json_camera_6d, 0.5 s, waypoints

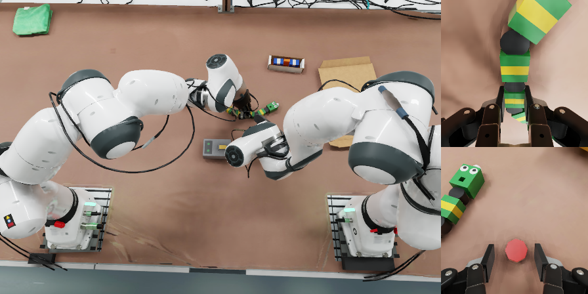R 199 -45 1165, 45 -21 87, 75 62 -24, 52. L 122 -140 1193, 38 37 85, 13 -93 35, 25. Camera 1094, -1 -35 -94
{"right": {"position": [0.199, -0.045, 1.165], "rotation": [0.486, -0.758, -0.434, 0.750, 0.617, -0.237], "gripper": 0.052}, "left": {"position": [0.122, -0.140, 1.193], "rotation": [-0.917, 0.023, 0.398, 0.128, -0.929, 0.348], "gripper": 0.025}}

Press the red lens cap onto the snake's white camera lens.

{"right": {"position": [0.201, -0.045, 1.162], "rotation": [0.487, -0.755, -0.439, 0.747, 0.620, -0.239], "gripper": 0.009}, "left": {"position": [0.122, -0.140, 1.193], "rotation": [-0.916, 0.027, 0.401, 0.124, -0.930, 0.346], "gripper": 0.000}}
